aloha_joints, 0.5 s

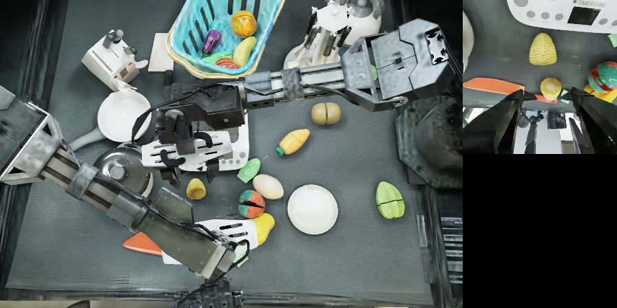R joints 4 39 -28 17 81 82, -106 48 89, -27 -5 -96, 17 -99 1, 49. L joints -29 39 -31 11 91 49, -195 20 89, 28 7 -96, 19 -98 -2, 49. Camera -296 -23 818, 32 0 -95, 1 -100 0
[-0.498, 0.683, -0.533, 0.198, 1.589, 0.849, 0.77, 0.071, 0.674, -0.494, 0.292, 1.416, 1.435, 0.76]

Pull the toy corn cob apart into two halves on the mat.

[-0.498, 0.678, -0.541, 0.196, 1.594, 0.852, 0.77, 0.070, 0.671, -0.501, 0.288, 1.420, 1.438, 0.77]
